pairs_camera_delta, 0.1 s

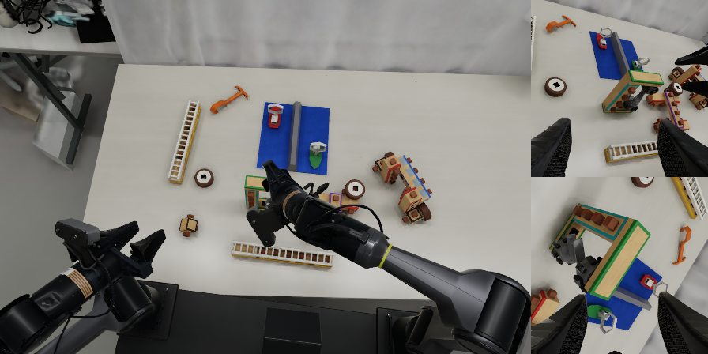R 26 28 770, -23 -18 95, -49 -83 -28, 51. L -218 102 665, 51 -46 73, 85 15 -50, 62. Camera 950, 2 -39 -92

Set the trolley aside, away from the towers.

R: position x=+6 y=+16 z=+25 rotation rx=+5.4 ry=+7.0 rz=-9.4 grip=+1 | L: position x=+0 y=+0 z=+0 grip=+1
